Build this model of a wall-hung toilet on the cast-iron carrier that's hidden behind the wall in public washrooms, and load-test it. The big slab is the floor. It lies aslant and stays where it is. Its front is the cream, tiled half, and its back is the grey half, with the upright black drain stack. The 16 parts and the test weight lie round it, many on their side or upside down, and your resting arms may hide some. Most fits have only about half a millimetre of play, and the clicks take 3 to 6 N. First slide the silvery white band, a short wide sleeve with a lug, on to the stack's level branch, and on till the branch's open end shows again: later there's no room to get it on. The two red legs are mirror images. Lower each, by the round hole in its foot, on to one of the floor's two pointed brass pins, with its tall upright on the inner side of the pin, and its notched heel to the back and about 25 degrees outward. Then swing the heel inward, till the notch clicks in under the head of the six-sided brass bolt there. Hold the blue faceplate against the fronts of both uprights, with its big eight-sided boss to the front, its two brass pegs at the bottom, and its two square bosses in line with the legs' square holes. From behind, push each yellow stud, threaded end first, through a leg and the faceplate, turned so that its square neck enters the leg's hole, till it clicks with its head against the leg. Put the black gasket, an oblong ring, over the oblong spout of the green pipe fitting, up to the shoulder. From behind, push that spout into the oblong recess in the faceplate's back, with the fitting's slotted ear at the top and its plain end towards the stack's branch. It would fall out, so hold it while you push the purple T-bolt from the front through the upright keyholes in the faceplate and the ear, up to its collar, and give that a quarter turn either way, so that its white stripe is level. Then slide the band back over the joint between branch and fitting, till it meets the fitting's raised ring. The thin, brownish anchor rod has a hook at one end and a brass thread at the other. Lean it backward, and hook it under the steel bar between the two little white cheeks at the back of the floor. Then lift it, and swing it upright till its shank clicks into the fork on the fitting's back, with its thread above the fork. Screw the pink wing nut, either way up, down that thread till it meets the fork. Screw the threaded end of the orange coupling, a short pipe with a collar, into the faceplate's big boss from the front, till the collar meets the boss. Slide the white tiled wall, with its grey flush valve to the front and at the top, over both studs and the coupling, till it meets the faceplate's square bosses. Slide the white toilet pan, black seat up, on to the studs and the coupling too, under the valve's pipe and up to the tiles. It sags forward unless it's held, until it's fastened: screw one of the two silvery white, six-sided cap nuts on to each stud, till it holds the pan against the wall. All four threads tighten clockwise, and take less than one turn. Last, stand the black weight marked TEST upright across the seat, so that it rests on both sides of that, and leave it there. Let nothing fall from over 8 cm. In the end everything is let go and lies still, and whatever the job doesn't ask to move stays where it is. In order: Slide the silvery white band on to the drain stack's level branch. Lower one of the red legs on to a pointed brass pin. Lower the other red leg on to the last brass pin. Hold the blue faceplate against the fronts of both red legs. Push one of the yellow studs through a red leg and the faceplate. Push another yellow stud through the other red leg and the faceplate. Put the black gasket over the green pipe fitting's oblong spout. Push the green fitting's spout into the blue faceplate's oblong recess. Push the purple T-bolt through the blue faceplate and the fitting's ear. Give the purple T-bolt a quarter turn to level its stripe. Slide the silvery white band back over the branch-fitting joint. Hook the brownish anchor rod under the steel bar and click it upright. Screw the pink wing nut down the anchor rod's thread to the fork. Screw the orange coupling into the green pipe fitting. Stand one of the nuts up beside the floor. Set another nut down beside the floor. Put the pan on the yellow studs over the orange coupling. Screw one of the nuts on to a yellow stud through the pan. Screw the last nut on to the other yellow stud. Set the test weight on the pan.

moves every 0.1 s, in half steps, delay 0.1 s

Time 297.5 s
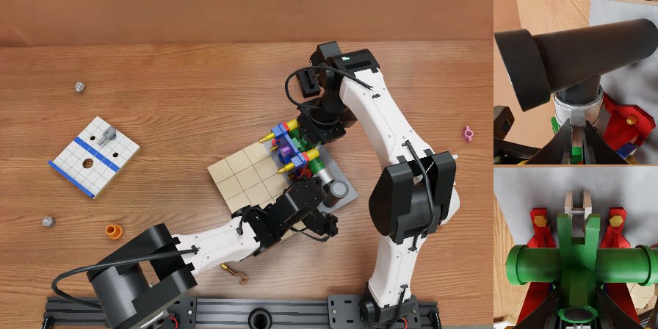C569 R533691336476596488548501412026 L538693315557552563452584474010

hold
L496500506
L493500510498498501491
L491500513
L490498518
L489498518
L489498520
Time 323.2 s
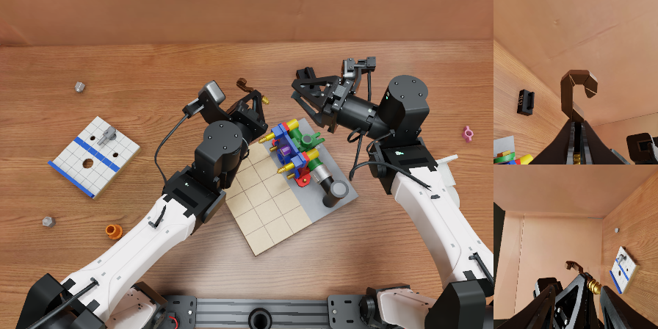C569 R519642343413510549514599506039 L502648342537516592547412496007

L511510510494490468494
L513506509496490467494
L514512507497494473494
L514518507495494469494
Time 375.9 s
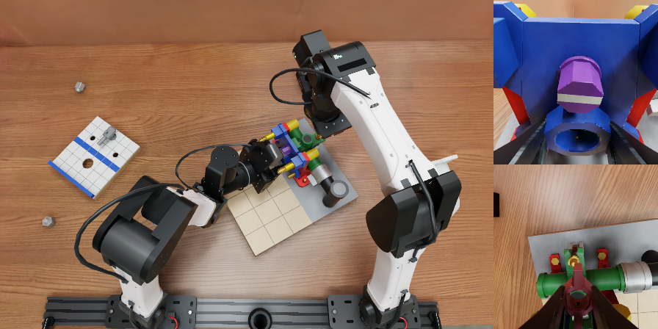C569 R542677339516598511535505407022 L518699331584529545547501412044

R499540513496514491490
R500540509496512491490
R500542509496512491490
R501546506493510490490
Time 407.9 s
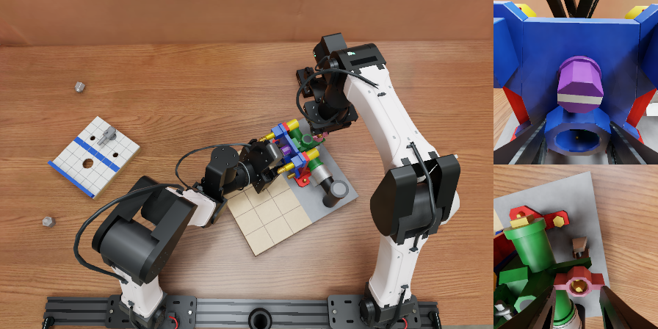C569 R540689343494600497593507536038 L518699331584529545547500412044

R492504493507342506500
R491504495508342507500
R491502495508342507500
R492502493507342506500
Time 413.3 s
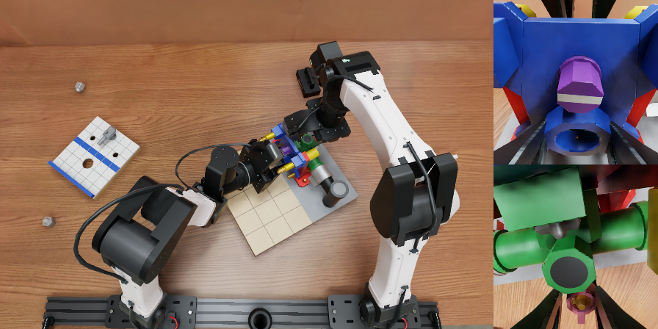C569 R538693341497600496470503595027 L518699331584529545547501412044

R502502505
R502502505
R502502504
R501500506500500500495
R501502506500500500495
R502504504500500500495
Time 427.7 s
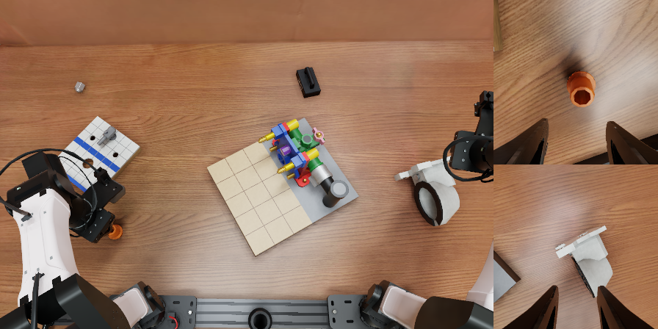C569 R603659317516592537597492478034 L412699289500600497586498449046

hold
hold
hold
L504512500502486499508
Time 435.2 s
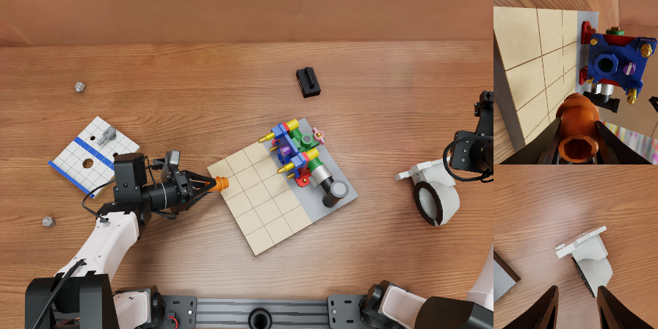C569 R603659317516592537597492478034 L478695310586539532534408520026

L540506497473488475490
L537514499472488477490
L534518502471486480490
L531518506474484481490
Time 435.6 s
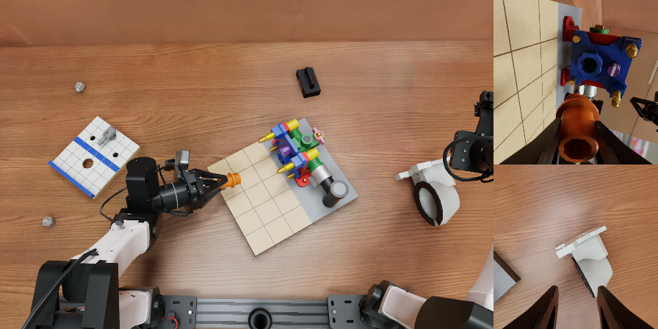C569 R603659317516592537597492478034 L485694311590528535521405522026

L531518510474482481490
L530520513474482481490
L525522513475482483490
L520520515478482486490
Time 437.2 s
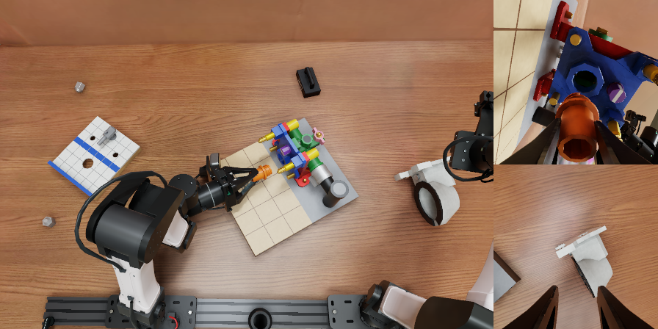C569 R603659317516592537597492478034 L504699317590511543494406535026

L518496525503494497490
L518494525503494497490
L515492524503494497490
L512490521503494497490
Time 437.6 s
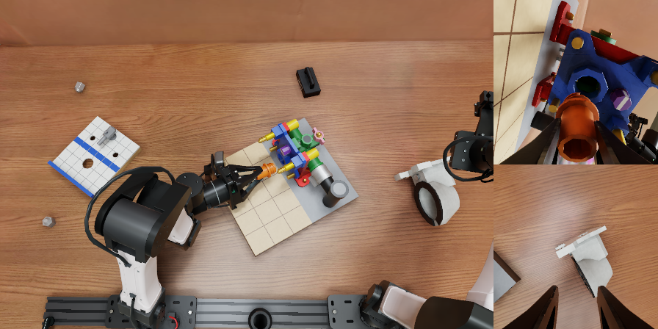C569 R603659317516592537597492478034 L506700318590510543494406535026

L506490519503494497490
L506490517501494497490
L505492515501494497490
L505490515501494497490
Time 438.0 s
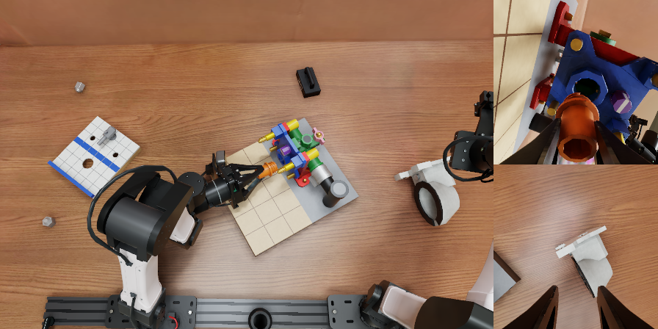C569 R603659317516592537597492478034 L507700319589510544493406535026

L504490514
L503492512
L501494508
L500496504
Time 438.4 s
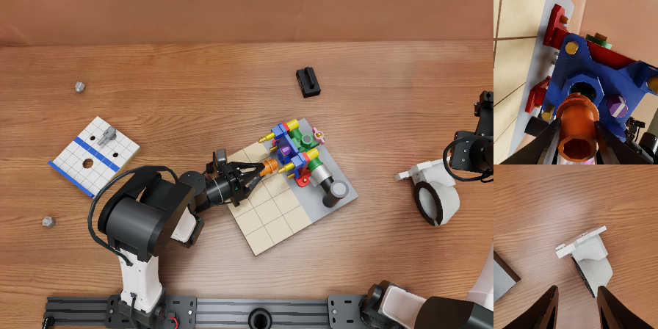C569 R603659317516592537597492478034 L507699320589509545492406534026

hold
hold
hold
L505496502
L509494505504500498490
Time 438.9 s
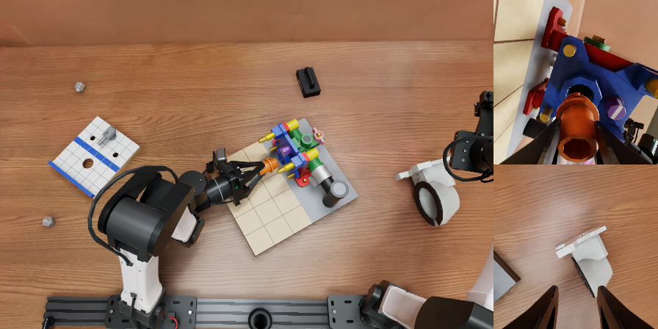C569 R603659317516592537597492478034 L507699321588509546492407534026

L511494506
L512496508
L509504505
L503506503
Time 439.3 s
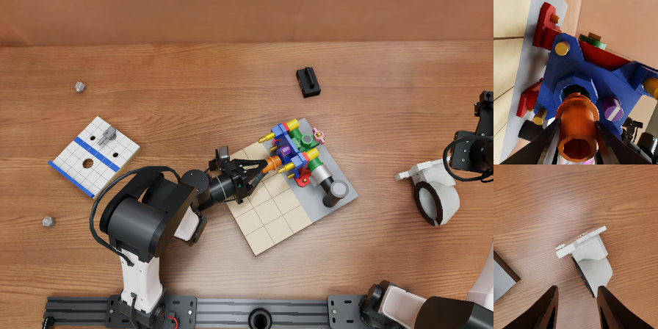C569 R603659317516592537597492478034 L509698322589507546491406532026

L500508500
L500506500
L500506500
L500506500
L500506500
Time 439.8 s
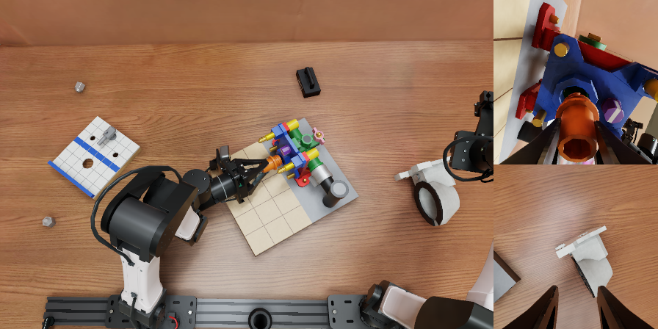C569 R603659317516592537597492478034 L510698322588507546491406533026

hold
hold
hold
hold
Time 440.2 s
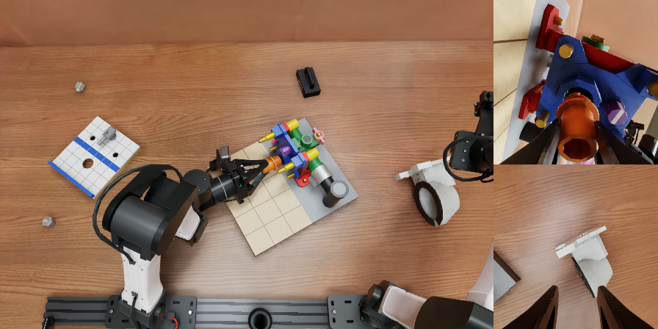C569 R603659317516592537597492478034 L510699322588508546491406533026

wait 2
L503500501
L505498502
L508498503
L508500503499500498490
L506502504
L506504504
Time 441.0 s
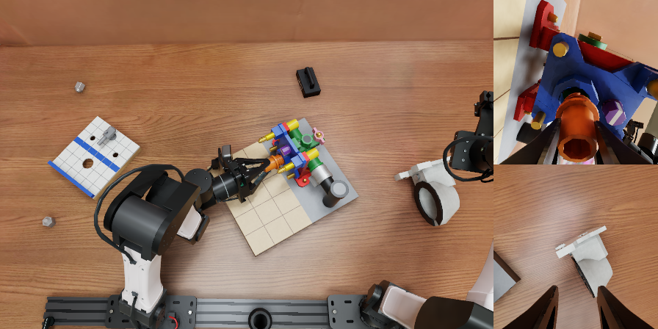C569 R603659317516592537597492478034 L511698322589507546490406532026

L506502504
L507500506
L509500505
L510500507
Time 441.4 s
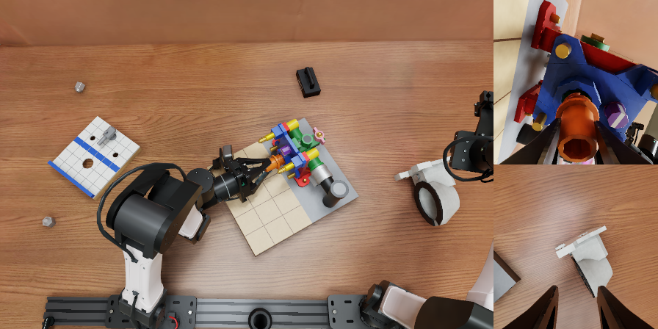C569 R603659317516592537597492478034 L511699323589507546490406533026

L512500508
L515500509
L515500509
L515500509
L515500509
L515500509
L513500509
L513500509
L515500509
L515500509
L515500509
L515500509
L515500509
L515500509
L515500509
L513500509
L513500509
L499498503
L484498498501498502490
L488500499503498503490
L496502495504500505490
L500504496503500503490
L499508498500498500490
L501508502
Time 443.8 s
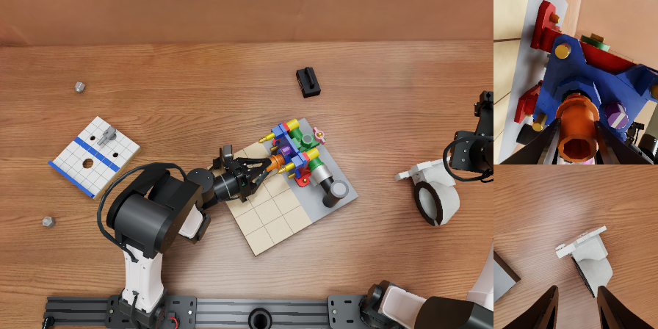C569 R603659317516592537597492478034 L511699323589506546490406532026

L502508504
L497506508
L495502513
L499500512496498500490
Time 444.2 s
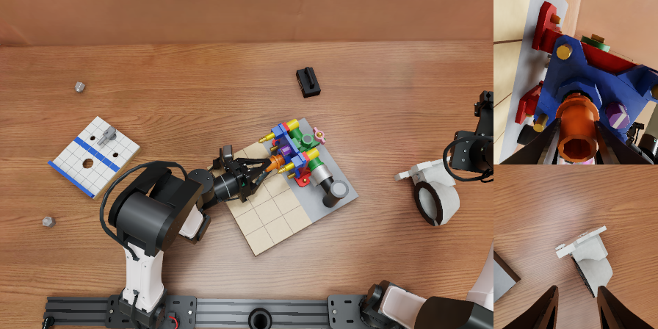C569 R603659317516592537597492478034 L511699323589506546490406532026

L501500506493500499490
L503502497497500499490
L503504492501498502490
L502502495498498501490
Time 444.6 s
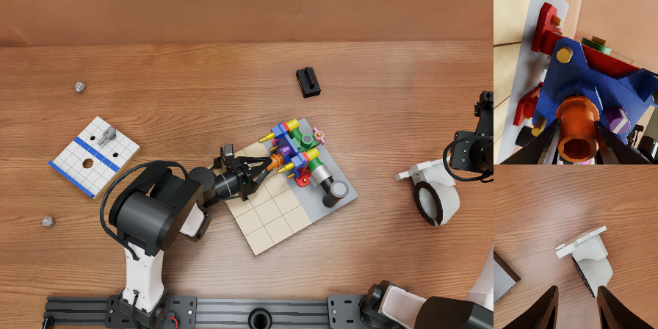C569 R603659317516592537597492478034 L512699324589506546490406533026

L500498496496498500490
L500498496498500501490
L500496496501500502490
L498494496
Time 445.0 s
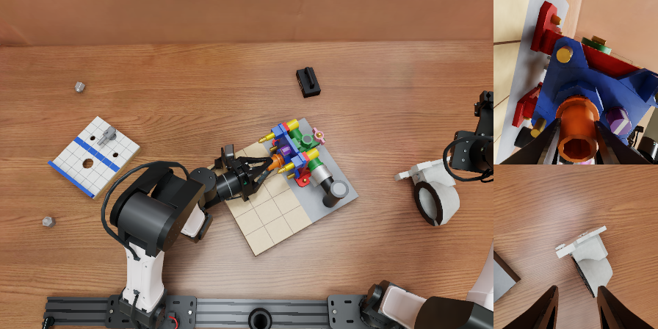C569 R603659317516592537597492478034 L512699324588506547489406533026

L498494496
L498494496
L498494496
L498494496
L498494496
L498494496
L498496496
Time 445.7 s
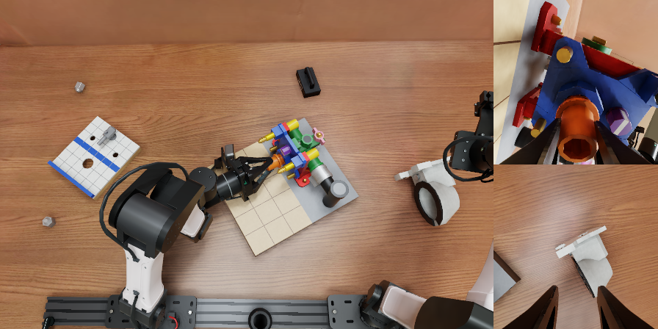C569 R603659317516592537597492478034 L512699324588507547490406534026

L498496496
L500498496
hold
hold
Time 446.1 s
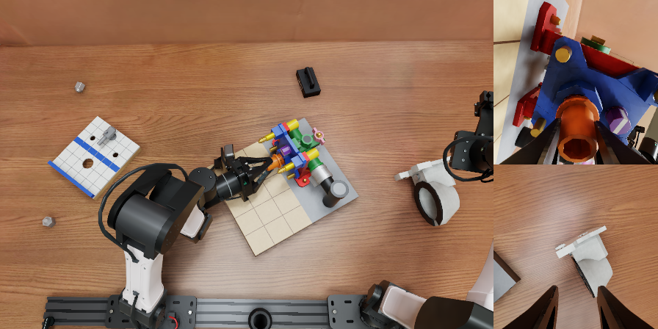C569 R603659317516592537597492478034 L512699323588507547490406533026

hold
L504500498
L505502502
L506502504
L509502505
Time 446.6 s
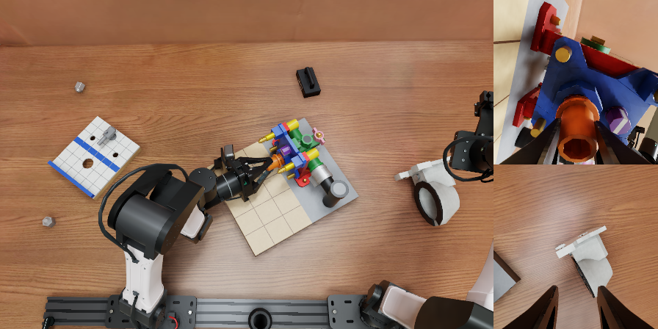C569 R603659317516592537597492478034 L512699323588507547490406533026

L509502505
L509500505
L507500506
L507500506
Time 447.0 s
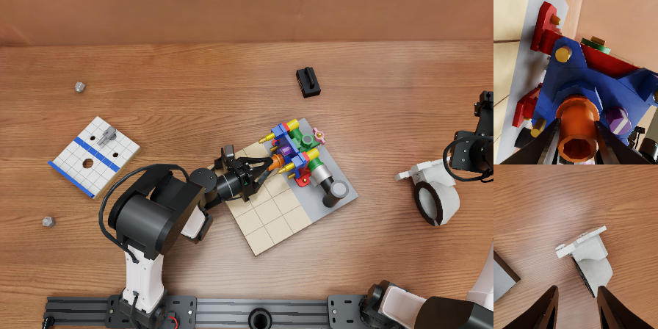C569 R603659317516592537597492478034 L513699323588507548490406533026

L507500506
L507500506
L507500506
L507500506
L506500504
L504500505
hold
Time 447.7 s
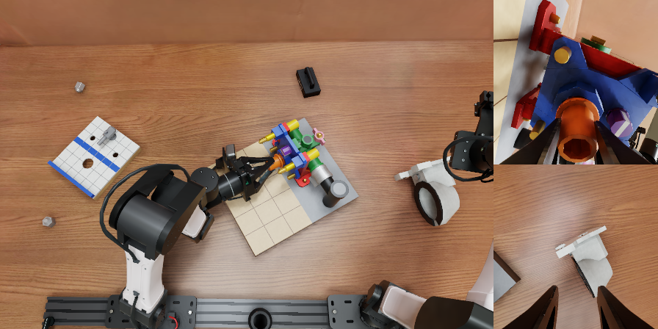C569 R603659317516592537597492478034 L513699324588507547490406533026

hold
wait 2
L503500503500500500505
L506500504
L506500504539504522500
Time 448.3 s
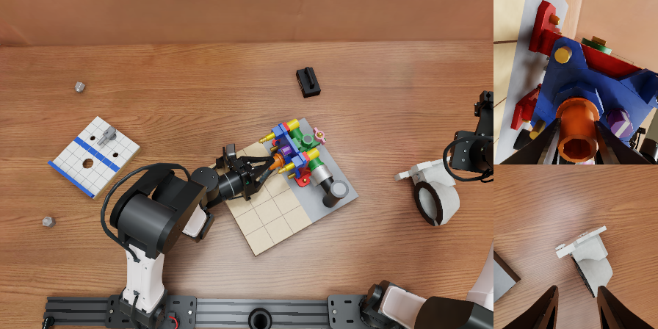C569 R603659317516592537597492478034 L514699324588507547490406533026

L506500504576506542500
L505500502609508561500
L505500502625510568500
L505502502634510573500
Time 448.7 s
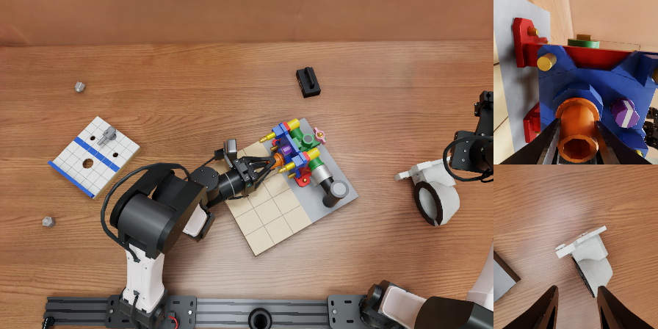C569 R603659317516592537597492478034 L513699325588508547509400500026

L503502503638512576500
L503504501640510577500
L503502501641510579500
L503504501641510579500
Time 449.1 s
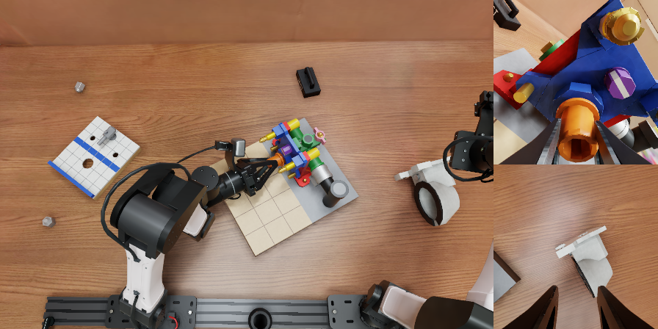C569 R603659317516592537597492478034 L513700326588508547539430440026

L501504502641510579500
L503504503601506558500
L507504506562504536500
L506506504571504540500
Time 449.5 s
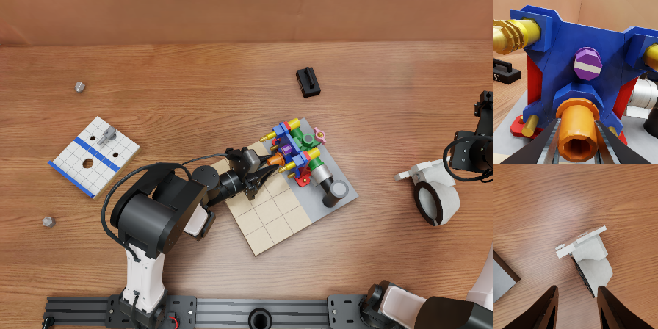C569 R603659317516592537597492478034 L513698328588509547548489413026

L505506502595506554500
L503506503618508567500
L503506503630508575500
L503506503636508577500
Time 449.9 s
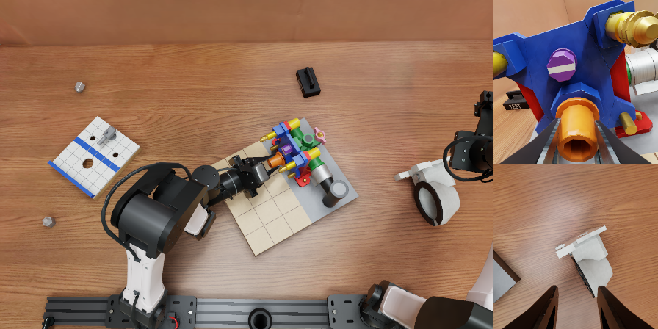C569 R603659317516592537597492478034 L513697328588509548541539417026

L503506501638508578500
L503506501638508578500
L501506502640508577500
L501504502640508577500
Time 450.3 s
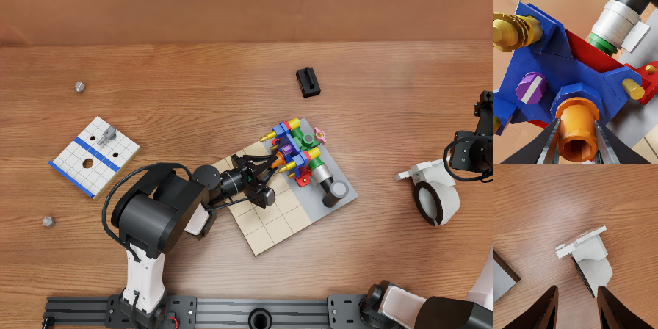C569 R603659317516592537597492478034 L513696328587508548513591461026

L501506502638508578500
L501504502601506558500
L501504502562502536500
L501504502531500519500
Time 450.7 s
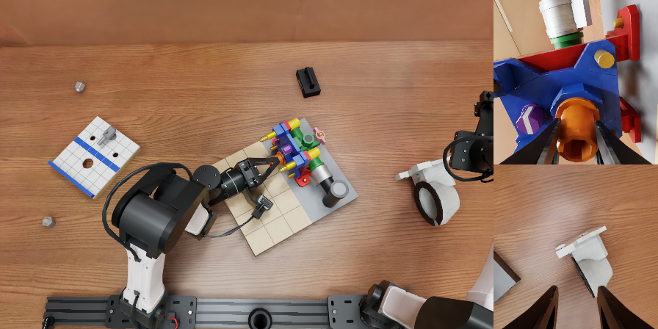C569 R603659317516592537597492478034 L514695327587507549481596520026

L501504502514498511500
L499504503507498506500
L498504501
L500504500
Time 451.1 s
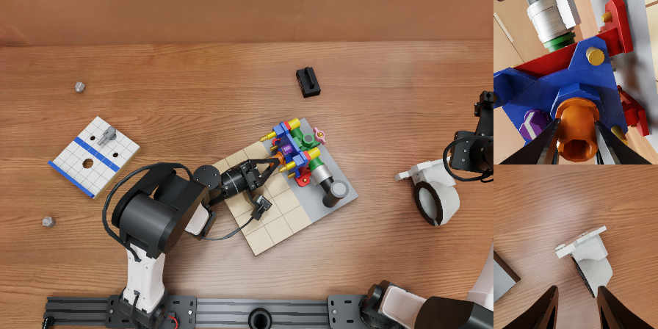C569 R603659317516592537597492478034 L514695327587507549476593530026

L500504500
hold
hold
hold
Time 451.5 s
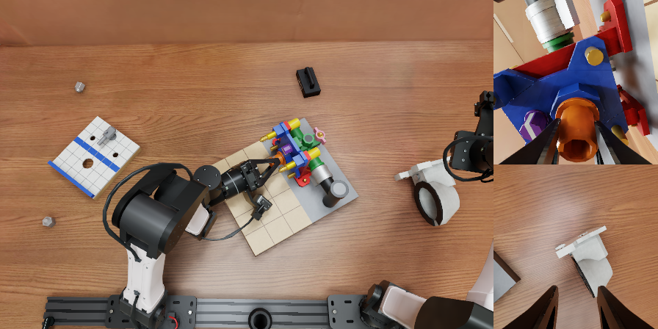C569 R603659317516592537597492478034 L514695327587507549475592530026

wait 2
L499502498
L501500497501502502500
L501500497501502502514
L501500497500502500510
L498496496499500498505
L492502497
